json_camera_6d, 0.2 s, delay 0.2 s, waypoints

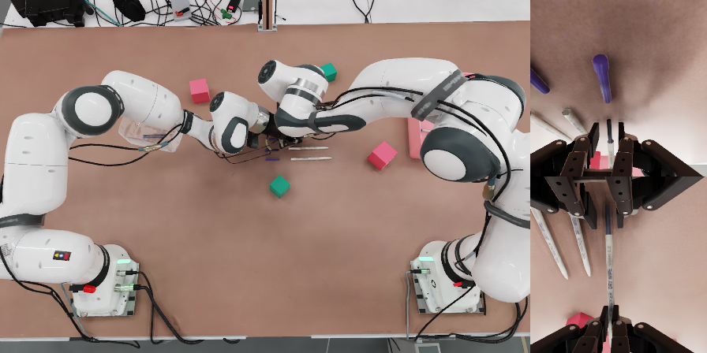R 210 -172 1086, 59 28 76, -3 -93 36, 9. L 120 -143 1149, 74 22 63, -2 -93 36, 27. Camera 1040, -1 -36 -93
{"right": {"position": [0.210, -0.172, 1.086], "rotation": [-0.808, 0.236, 0.539, -0.029, -0.931, 0.365], "gripper": 0.009}, "left": {"position": [0.120, -0.143, 1.149], "rotation": [-0.667, 0.282, 0.690, -0.025, -0.934, 0.357], "gripper": 0.027}}

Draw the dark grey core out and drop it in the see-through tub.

{"right": {"position": [0.207, -0.172, 1.084], "rotation": [-0.811, 0.238, 0.535, -0.031, -0.930, 0.367], "gripper": 0.000}, "left": {"position": [0.120, -0.143, 1.149], "rotation": [-0.679, 0.279, 0.679, -0.025, -0.933, 0.358], "gripper": 0.026}}
